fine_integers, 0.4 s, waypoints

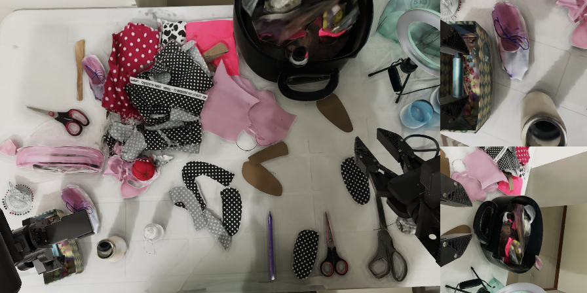R 351 -295 240, 79 21 -57, 25 -97 0, 39. L 238 356 60, -1 5 -100, -97 -25 -1, 59. Camera 224 0 1029, 18 -2 -98, -12 -99 0
35073,-29498,23968,-26670,-3436,-13881,3891,23812,35557,6010,-24535,19043,559,5869

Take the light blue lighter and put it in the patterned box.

35055,-29423,24038,-26663,-3445,-13862,4026,23613,35582,4010,-24556,19078,620,4642
